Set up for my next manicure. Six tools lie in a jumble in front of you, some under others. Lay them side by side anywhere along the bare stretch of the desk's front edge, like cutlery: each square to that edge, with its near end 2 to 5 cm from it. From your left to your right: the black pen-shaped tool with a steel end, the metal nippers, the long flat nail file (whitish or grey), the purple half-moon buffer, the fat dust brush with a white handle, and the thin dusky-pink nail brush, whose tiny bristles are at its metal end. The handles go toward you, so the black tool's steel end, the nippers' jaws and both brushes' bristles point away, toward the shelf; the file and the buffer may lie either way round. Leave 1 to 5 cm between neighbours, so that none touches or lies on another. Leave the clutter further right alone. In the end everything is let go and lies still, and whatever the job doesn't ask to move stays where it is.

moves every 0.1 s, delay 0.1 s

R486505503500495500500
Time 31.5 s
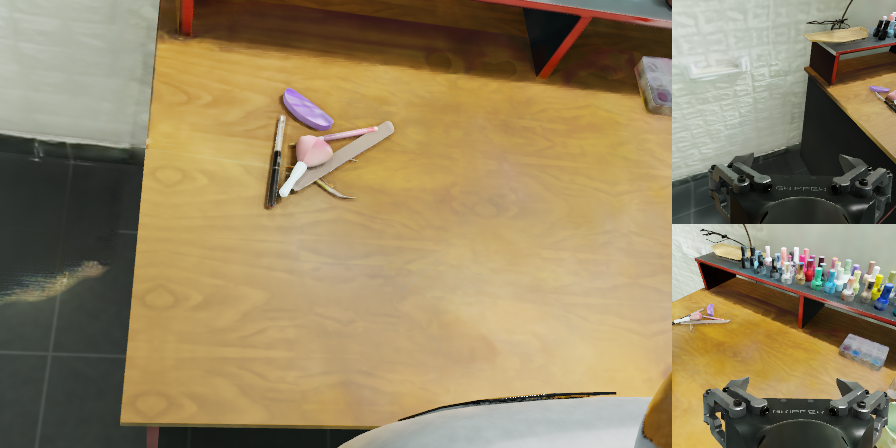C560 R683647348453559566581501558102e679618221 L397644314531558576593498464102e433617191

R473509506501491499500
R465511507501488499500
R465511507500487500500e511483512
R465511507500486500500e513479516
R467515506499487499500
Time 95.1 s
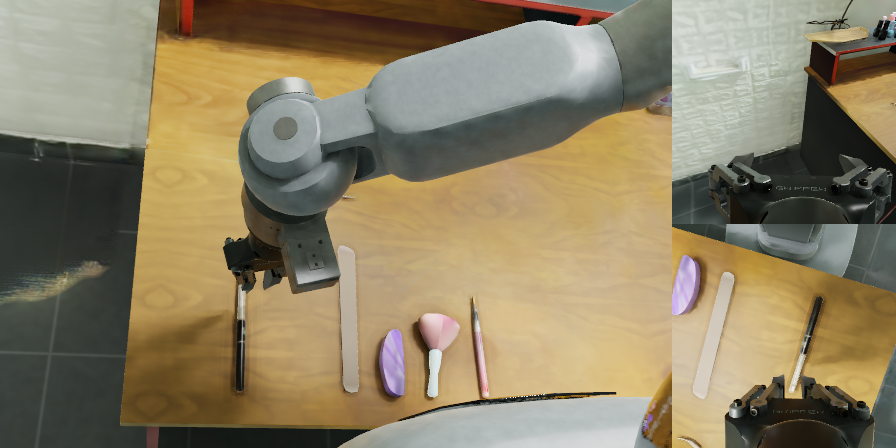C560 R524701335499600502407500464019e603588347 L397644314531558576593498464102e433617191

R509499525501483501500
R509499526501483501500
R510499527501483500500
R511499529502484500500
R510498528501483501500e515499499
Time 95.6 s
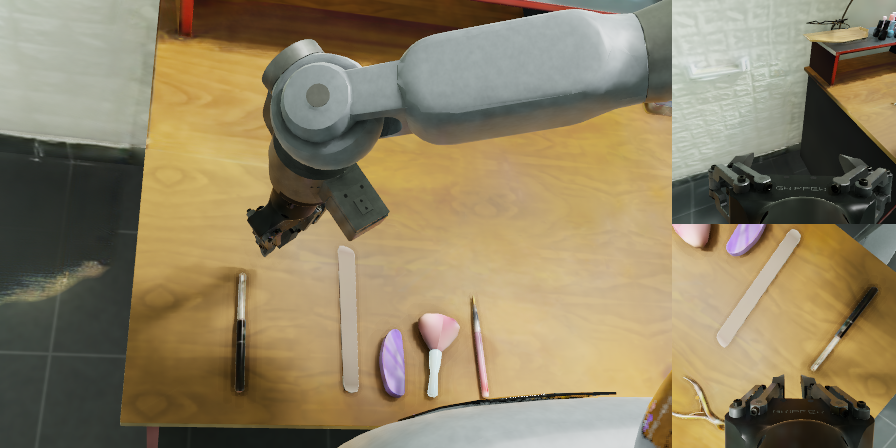C560 R527702346497600503422499437019e609587347 L397644314531558576593498464102e433617191

R510498527501483501500
R510499527501484501500
R509500524500483501500e485453494
R512498529502483500500e475443491
R515496534504482499500
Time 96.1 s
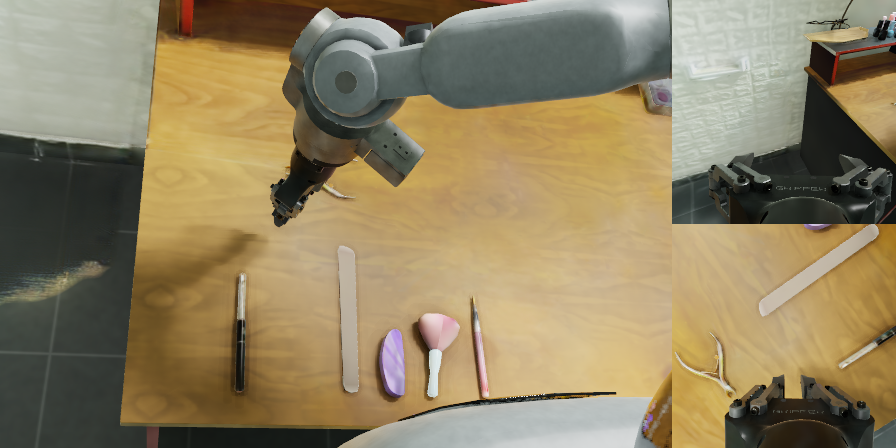C560 R531702358492600501447497415019e611579346 L397644314531558576593498464102e433617191

R514498531502483499500
R512499527501483500500e493486496
R507498518501491500500
R507498516501493500500
R505498516500489501500e492491497
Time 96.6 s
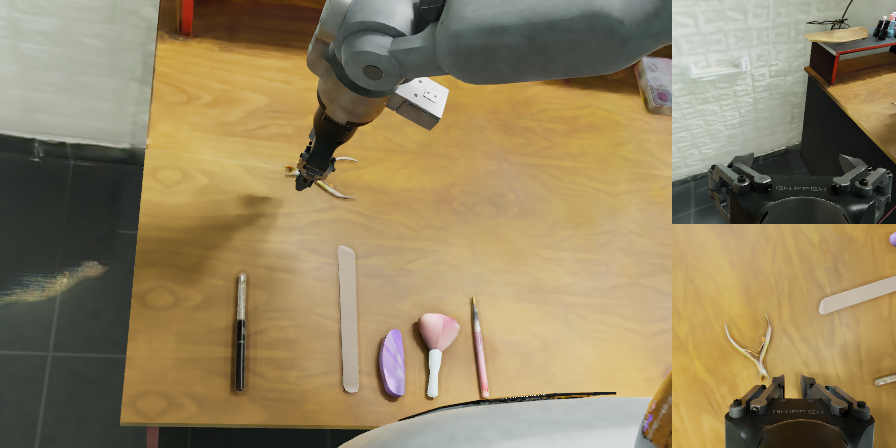C560 R536702371491600501475499403019e605568343 L397644314531558576593498464102e433617191

R506498518501490501500e491490497
R505497514502494499500
R504499509500495500500
R502499509500494500500
R504498511501496500500
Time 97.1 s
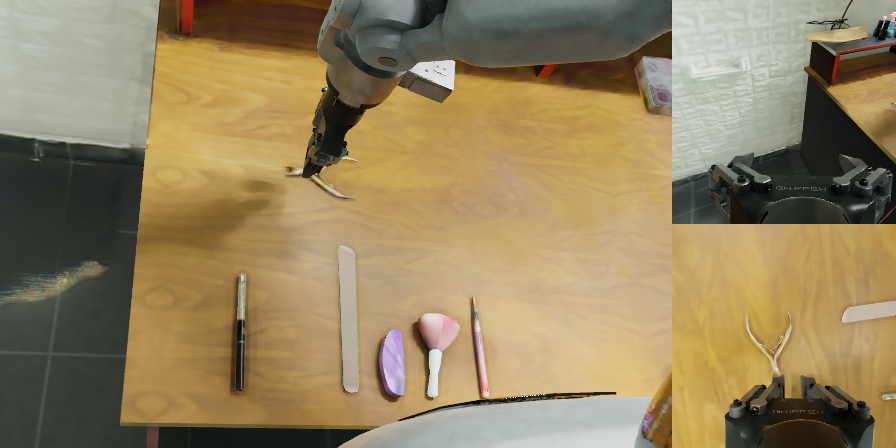C560 R538702376490600500489499401019e603566343 L397644314531558576593498464102e433617191

R502498508501496501500
R502498508501496500500
R503498508500496500500
R502498508500496501500
R502498508
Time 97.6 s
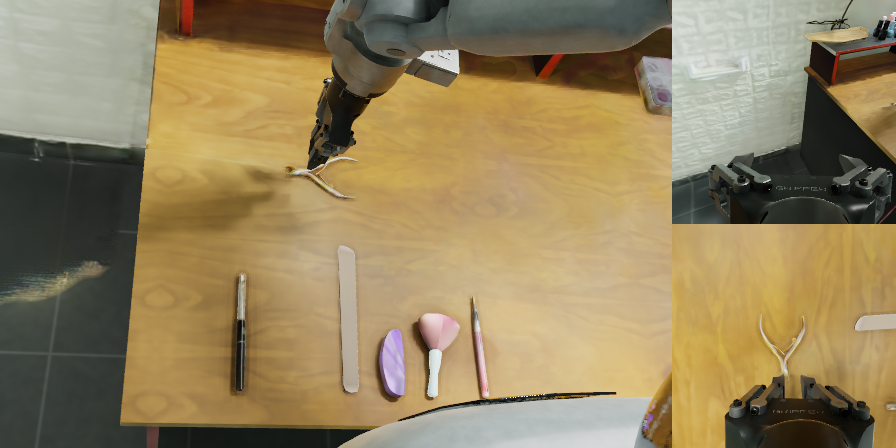C560 R539702379489599499496499400019e602566343 L397644314531558576593498464102e433617191

R501499505e505504501
R501499503e505504501
hold
hold
hold
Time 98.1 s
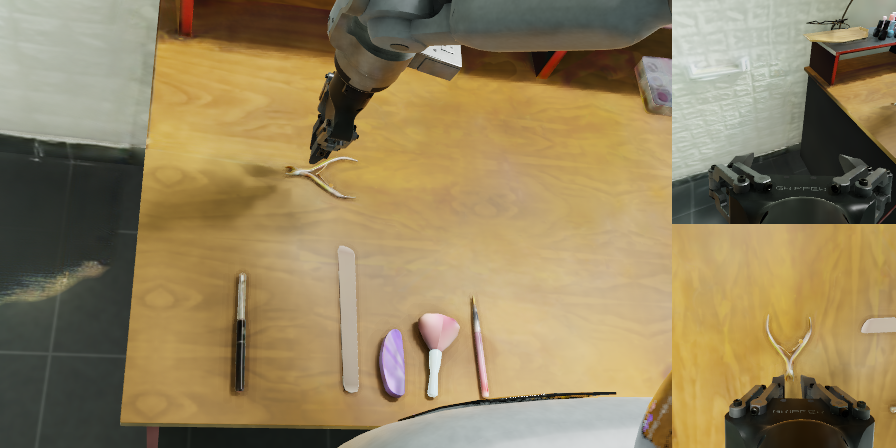C560 R539701381489599499498499400019e603567343 L397644314531558576593498464102e433617191

R499507500500499500500
R499516501
R498521500
R498521501
R498519501e501519505
R498517501e503519505
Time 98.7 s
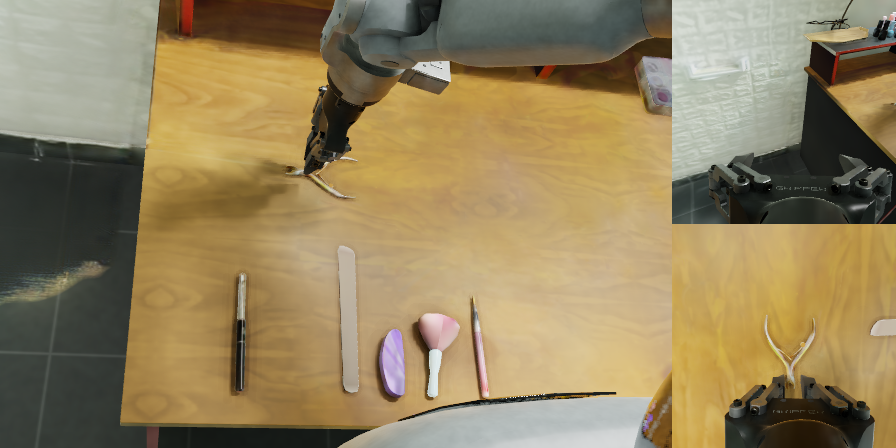C560 R538710381490599499499499400019e602573345 L397644314531558576593498464102e433617191

R498511500
R499506502
R500502502501500500481
R500501501501500500481
R500501499500500500489
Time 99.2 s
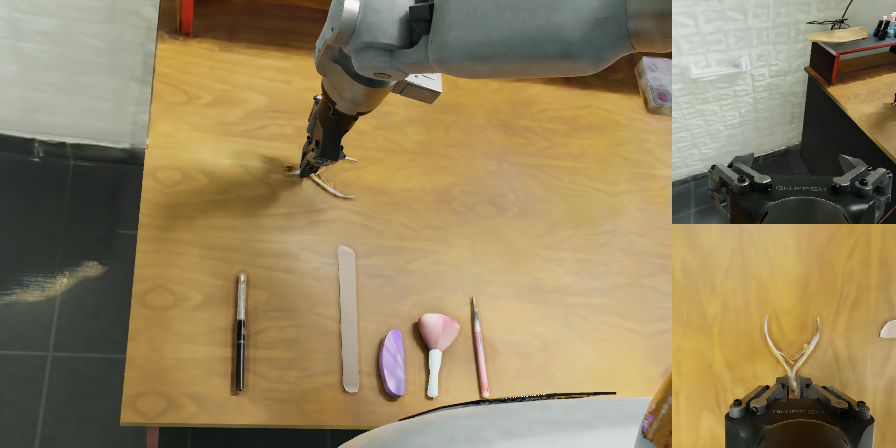C560 R538713381489599500499499400011e602577346 L397644314531558576593498464102e433617191

R500500500500500500489
R500500500500500500489
R500493500
R500485500
R500472501
R499464502
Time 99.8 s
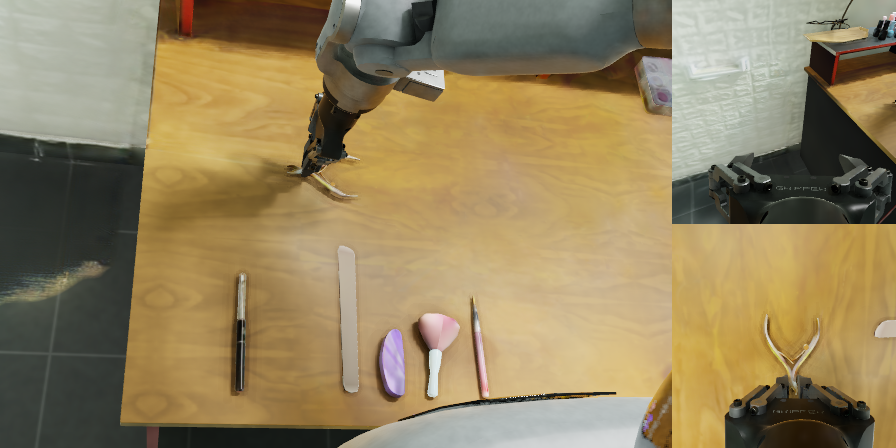C560 R538710381490599499499499400011e603575345 L397644314531558576593498464102e433617191

R499475502
R499490502
hold
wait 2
R500499490500508500490
R499499481500516500490
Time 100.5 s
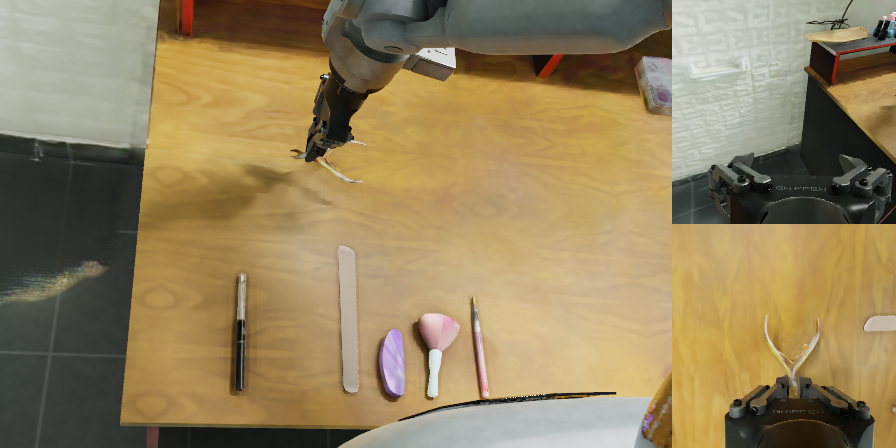C560 R538702381489599500496500400011e605569344 L397644314531558576593498464102e433617191

R498500473499517500490
R498501472499517500490e503494498
R498500472500517500490e497489497
R500499476501516499490
R498499474500516500490
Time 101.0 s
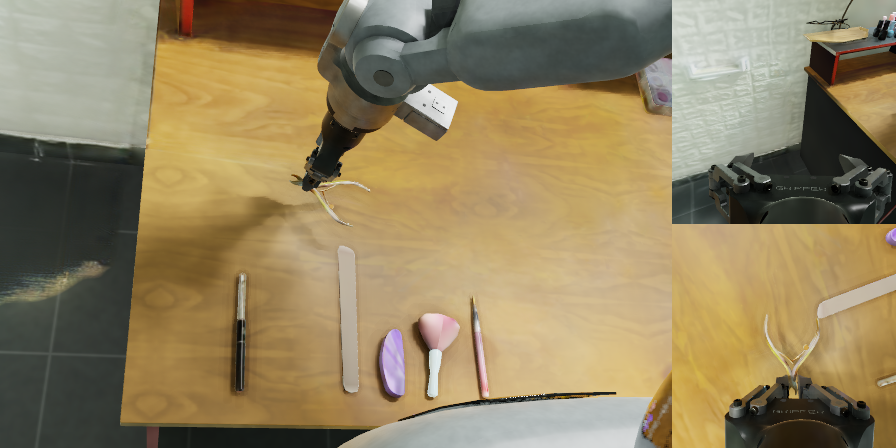C560 R538703367491599503460499408011e608568343 L397644314531558576593498464102e433617191

R498499475500517500490
R499499476501517500490
R498499476501517500490
R498499474500516500490
R498499475500516500490e507511503
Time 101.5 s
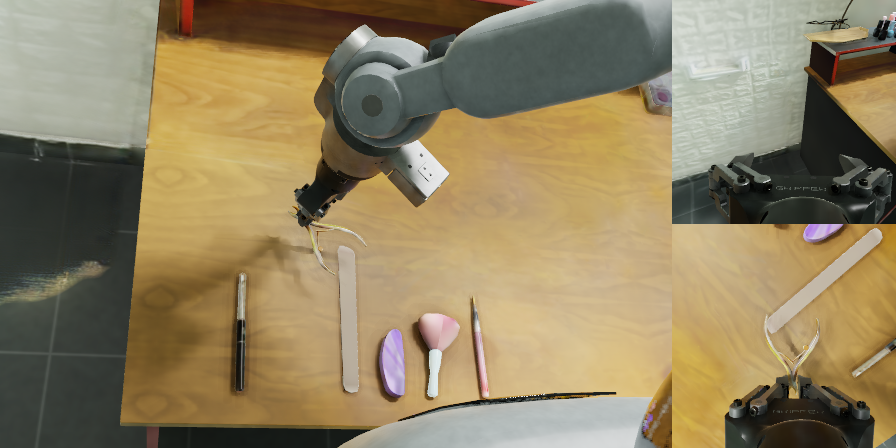C560 R537703355492599506434499425011e608567343 L397644314531558576593498464102e433617191

R498499475500517500490e512519505
R497500472499518501490
R497500472500517500490
R498500474500517500490e506522505
R498501472499516500490e509530506
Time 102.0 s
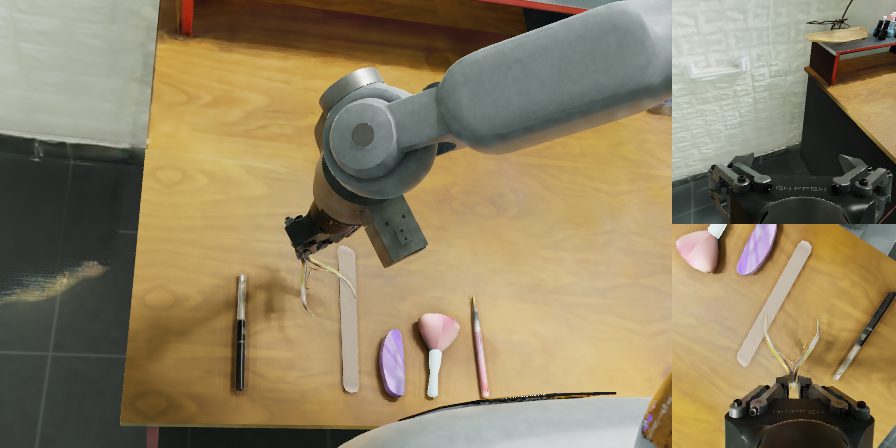C560 R536702343495599510413500451011e609572344 L397644314531558576593498464102e433617191

R498502471498518501490
R497503473500518501490
R498505474500517500490e498526504
R498508473499516500490e498531504
R497510477499514501490
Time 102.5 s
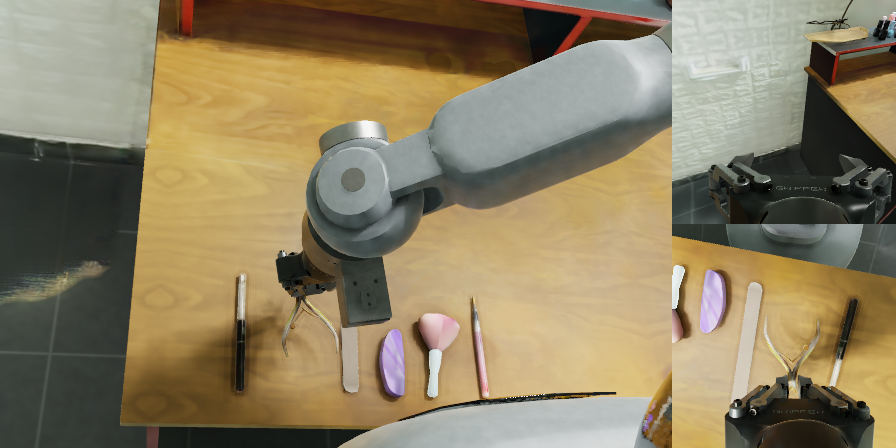C560 R536704331498599511401500483011e610584347 L397644314531558576593498464102e433617191

R499507484499510500490
R499508490499504499490
R499510495
R500511498e500513500
R500509498e501513500
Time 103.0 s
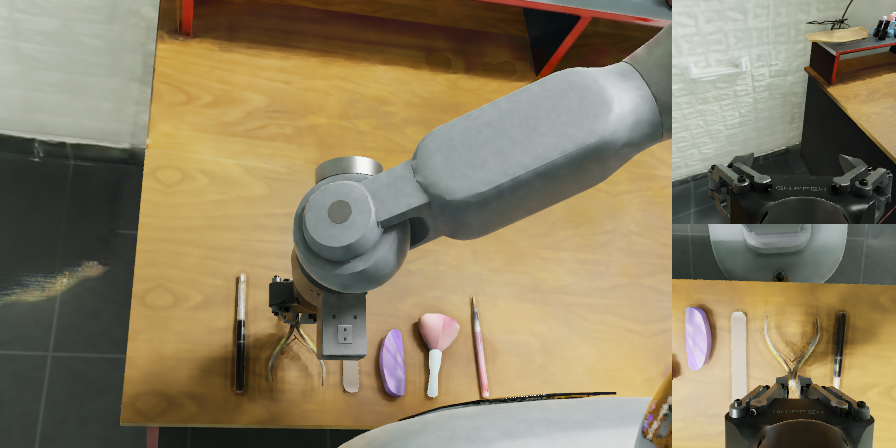C560 R535708325499599510400500495011e608591348 L397644314531558576593498464102e433617191

R500507497
R500505499
R500506500
R499507499
R499505499
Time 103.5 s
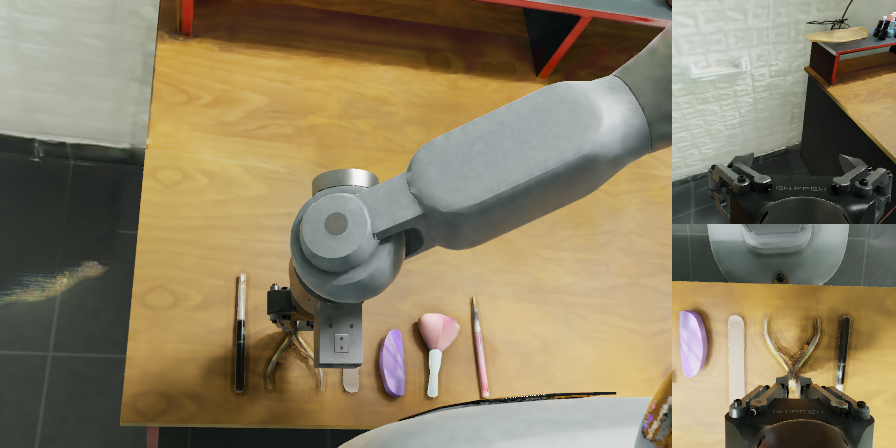C560 R535711324499599510400500495011e608595348 L397644314531558576593498464102e433617191

R499503500
R499501501
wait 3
R500500500500500500514
R500500500500500500508
R500500500500500500506
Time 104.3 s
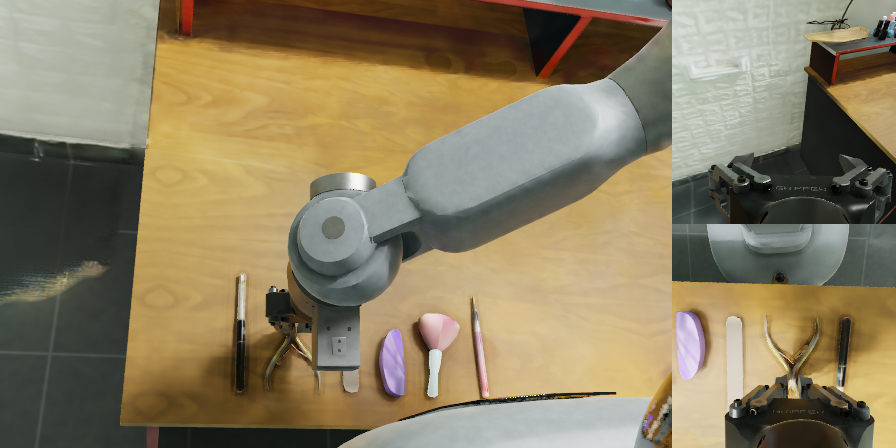C560 R535712324499599510400500495016e607596348 L397644314531558576593498464102e433617191

hold
hold
hold
R500488500
R500475500
R504468504501500501507
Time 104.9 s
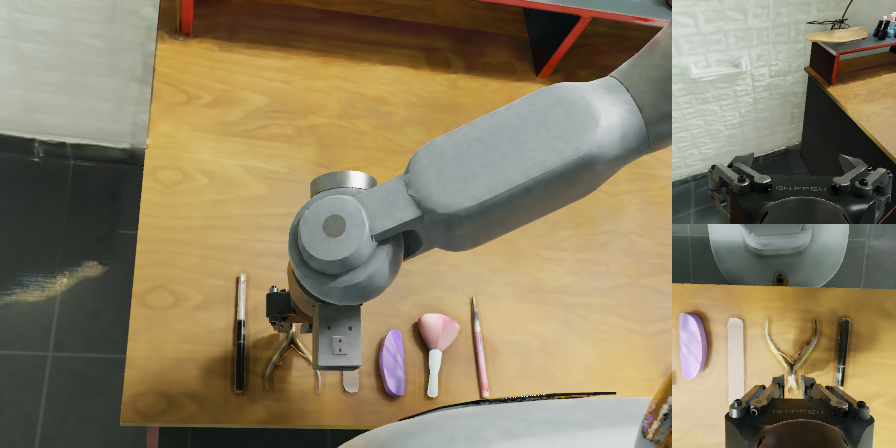C560 R535710323500600510400500495019e608594348 L397644314531558576593498464102e433617191

R508468506501500501507
R513471508500500500516
R515473511500500500512
R518475513500500500519
R519476513500500500514
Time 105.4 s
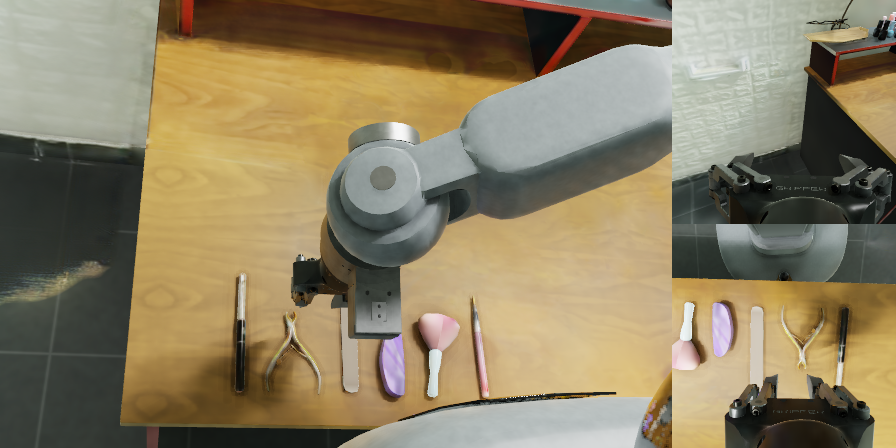C560 R540696327499599510400499495036e618585346 L397644314531558576593498464102e433617191

R520477513501500500520
R520477513501500500513
R520476512500500500519
R519476513500500500513e524474486
R512485508501501500509e512480491
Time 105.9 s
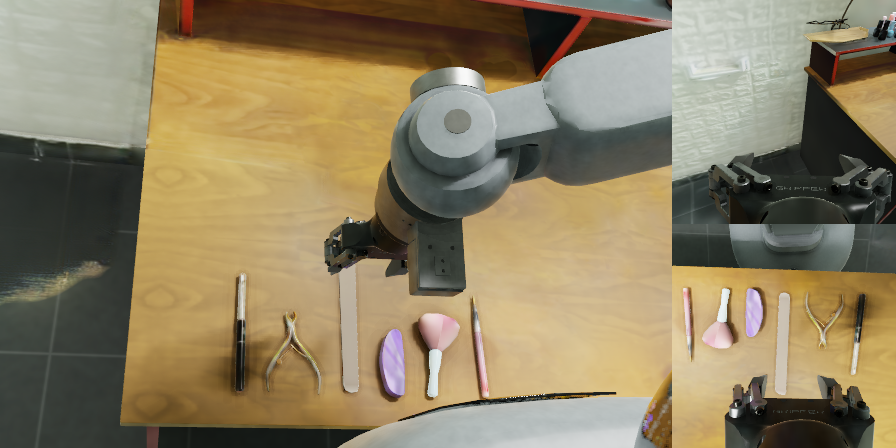C560 R550684333499600510400499494064e631577342 L397644314531558576593498464102e433617191

R505494505
hold
hold
hold
hold
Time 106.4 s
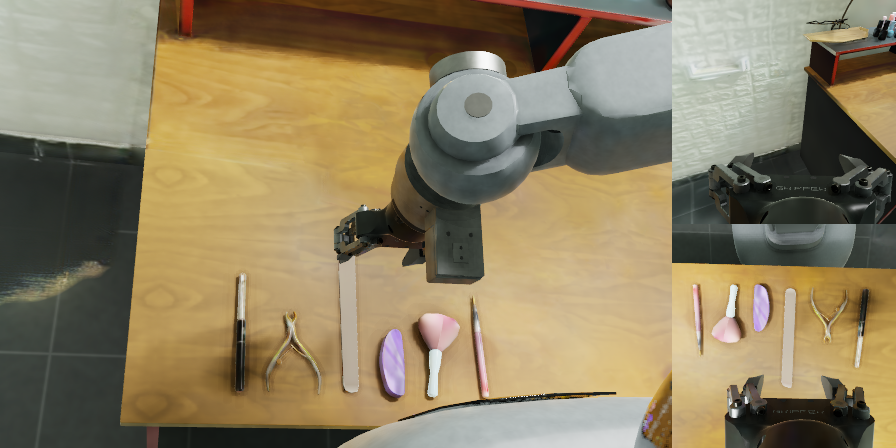C560 R552682334499599511400500495069e633573340 L397644314531558576593498464102e433617191

hold
hold
hold
hold
hold
